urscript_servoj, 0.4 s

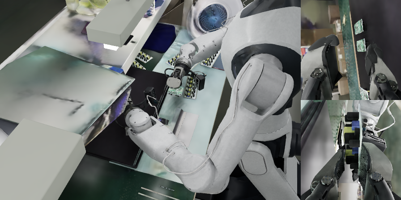R joints -65 -43 37 -91 -137 20 -52, 303 -24 161, 0 100 0, 1 0 100, 17. L joints 62 -50 -42 -91 134 -4 12, 492 82 142, 63 -73 -29, -29 12 -95, 30. Camera 90 878 1044, 23 -66 -72, -94 -33 0
servoj([-1.1402, -0.7560, 0.6505, -1.5961, -2.3963, 0.3417, -0.8999]) # right
rq_move(219) # right
servoj([1.0809, -0.8768, -0.7390, -1.5832, 2.3324, -0.0672, 0.2117]) # left
rq_move(192) # left

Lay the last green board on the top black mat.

servoj([-1.1299, -0.7653, 0.6514, -1.5811, -2.3929, 0.3395, -0.9090]) # right
rq_move(255) # right
servoj([1.1075, -0.8153, -0.7213, -1.5781, 2.3495, 0.0983, 0.4333]) # left
rq_move(191) # left
